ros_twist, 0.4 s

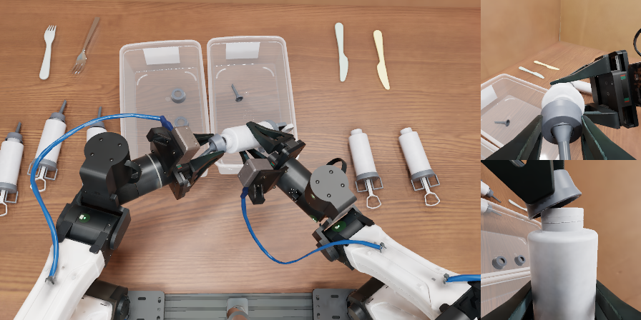R 294 -9 218, 72 69 -7, 46 -41 79, 43. L 260 53 254, 47 -86 -21, -87 -49 3, 32. Camera 22 35 892, 32 -4 -95, -1 -100 4

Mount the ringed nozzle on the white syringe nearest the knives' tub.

right_twist: {linear: {x: -0.008, y: 0.010, z: -0.007}, angular: {x: 0.00, y: 0.00, z: 0.00}}
right_gripper: {position: 0.037}
left_twist: {linear: {x: 0.000, y: 0.000, z: 0.000}, angular: {x: 0.00, y: 0.00, z: -0.01}}
left_gripper: {position: 0.025}
